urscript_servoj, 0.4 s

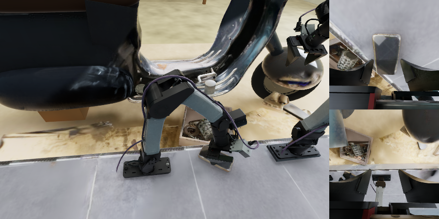R joints -11 86 110 -88 -5 -9, 275 -382 238, 45 0 -89, -1 -100 0, 87. L joints -81 98 54 -31 17 41, 17 24 -58, -26 -30 -92, -81 58 4, 86. Camera -323 303 593, 71 -9 -70, -12 -99 0
servoj([-0.1855, 1.5014, 1.9191, -1.5299, -0.0829, -0.1526]) # right
rq_move(0) # right
servoj([-1.4219, 1.7107, 0.9511, -0.5415, 0.3022, 0.7195]) # left
rq_move(2) # left

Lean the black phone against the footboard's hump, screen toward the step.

servoj([-1.4189, 1.7353, 0.9247, -0.4822, 0.2959, 0.7237]) # left
rq_move(1) # left
